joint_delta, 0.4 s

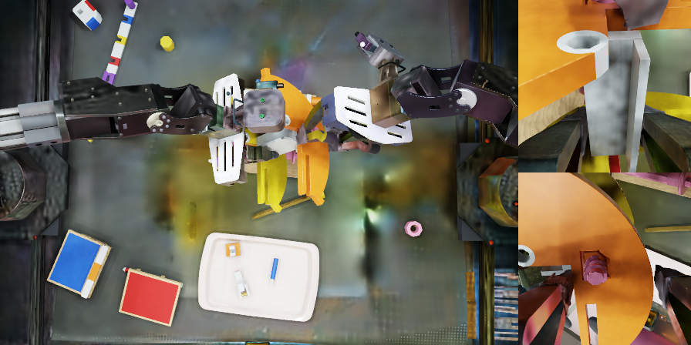R joints -24 -17 29 33 47 53, 67 -82 223, -16 62 -76, -10 -78 -62, 55. L joints 15 4 18 -32 31 30, 69 -16 177, -11 -68 -73, -98 -3 18, 27. Camera -6 -4 846, 4 1 -100, 1 -100 -1

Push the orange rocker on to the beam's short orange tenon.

R502501501502494495508 L500500500500499500473
